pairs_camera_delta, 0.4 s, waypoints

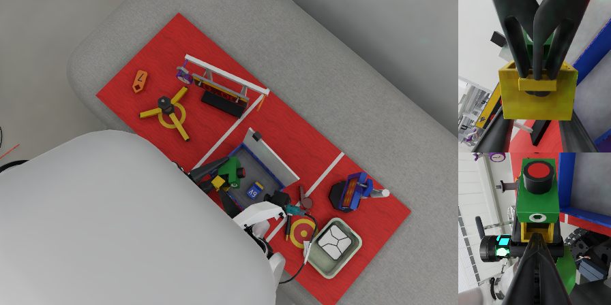R -9 74 658, -44 -64 63, 34 53 78, 0. L -6 30 687, 84 -55 2, 33 53 78, 28. Camera 795, 0 -15 -99

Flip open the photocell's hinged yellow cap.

R: position x=-13 y=+0 z=+5 rotation rx=+0.1 ry=-0.1 rz=+0.0 | L: position x=+0 y=+0 z=+0 grip=-28
